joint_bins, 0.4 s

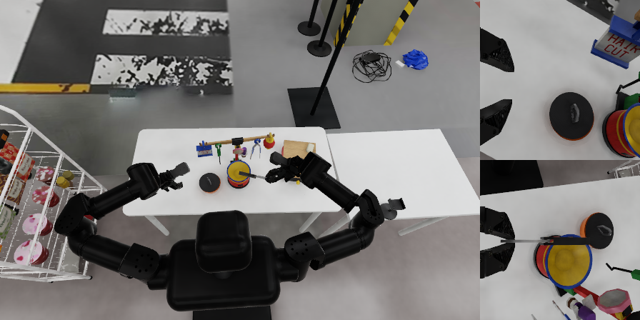R joints -67 -74 76 -115 -45 42 46, 450 -221 212, 17 53 -83, 95 -31 0, 4. L joints -83 69 -84 -131 69 71 2, 456 237 233, 47 -16 -87, -83 -42 -37, 35. Camera -103 -36 1395, 49 -3 -87, -5 -100 1

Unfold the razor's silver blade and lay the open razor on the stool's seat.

133 116 127 143 125 116 128 0 137 127 138 131 166 139 190 112
